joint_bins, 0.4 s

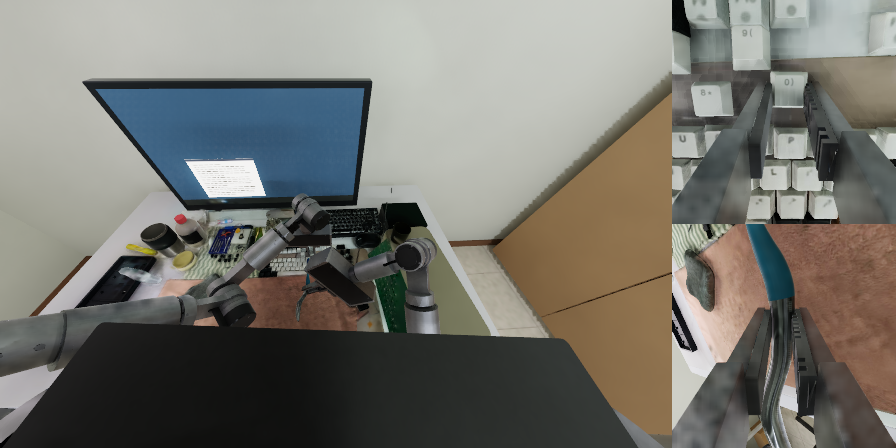R joints 116 -117 -102 -99 21 109 48, 350 76 150, 7 68 -73, -25 -69 -67, 10. L joints -121 -116 129 -68 3 103 -48, 554 99 16, 12 0 -99, 6 -100 0, 16. Torso joints 568. Base. Head 0 50. Camera 145 -3 666, 66 1 -75, 3 -100 1

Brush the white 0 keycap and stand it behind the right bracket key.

129 128 128 129 128 127 128 0 128 131 118 99 119 142 135 0 128 128 128 128 128 128
